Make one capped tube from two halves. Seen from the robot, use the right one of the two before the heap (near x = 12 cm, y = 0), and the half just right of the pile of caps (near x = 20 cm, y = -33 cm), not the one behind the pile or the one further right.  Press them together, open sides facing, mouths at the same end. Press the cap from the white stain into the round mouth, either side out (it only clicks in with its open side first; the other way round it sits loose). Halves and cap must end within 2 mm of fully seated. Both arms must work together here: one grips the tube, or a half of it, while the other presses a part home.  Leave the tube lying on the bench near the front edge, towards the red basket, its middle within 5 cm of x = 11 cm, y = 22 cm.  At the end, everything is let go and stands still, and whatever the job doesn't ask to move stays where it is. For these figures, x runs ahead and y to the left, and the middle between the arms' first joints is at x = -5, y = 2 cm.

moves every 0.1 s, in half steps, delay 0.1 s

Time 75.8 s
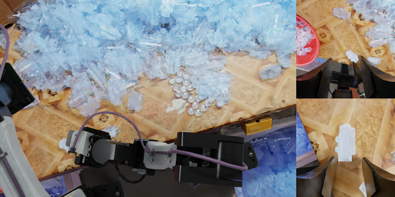C580 R448757261414549517520501598049 L418709284479593531583500555051

R559392532497510495500
R576394543496512486500
R581404548496514482500
R574404542494510481500
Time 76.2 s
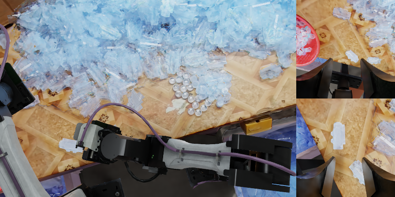C580 R458743265417552521525501597049 L418709284479593531583500555051

R558426528494506485500
R545442517496502488500
R527460503496496494500
R509460499497496503500
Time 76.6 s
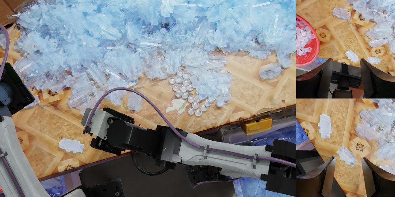C580 R468736271426563525531499595049 L418709284479593531583500555051

R496452499499496510500
R487444500501496515500
R482440502502496520500
R480438502502496520500
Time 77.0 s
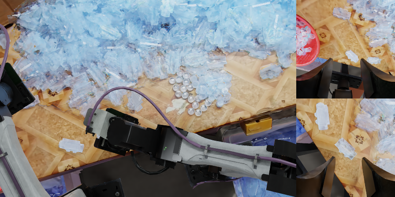C580 R470738270429566524531498595049 L418709284479593531583500555051

R480438504502496520500
R480438504502496520500
R478438503501496522500
R478438503501496522500
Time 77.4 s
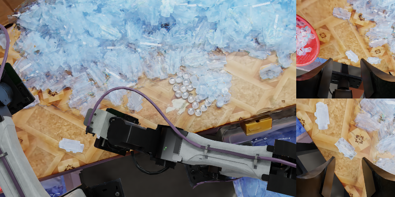C580 R470738270429566524531498595049 L418709284479593531583500555051

R478438503501496522500
R478438503501496522500
R480436504501496522500
R480438504501496522500
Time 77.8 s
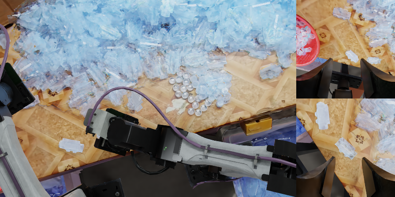C580 R470738270429566524531499595049 L418709284479593531583500555051

R480438504502496520500
R480438504502496520500
R480438504502496520500
R478438503502496520500
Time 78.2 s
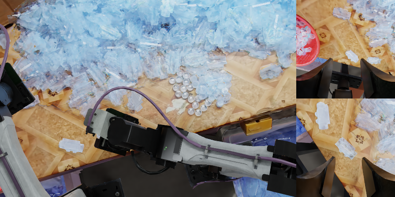C580 R470738270429566524531499595049 L418709284479593531583500555051

R478438503501496522500
R478438503501498522500
R478438503501498522500
R477438505502498520500
R478438503501496522500
R478438503501496522500
R478438503501496522500
R478438503501498522500
R477438505501498522500
R477438505502498520500
R478438503502498520500
R477438505501498522500
R478438503501496522500
R478438503501496522500
R478438503502498520500
R479438506502498520500
R479438506501498522500
done
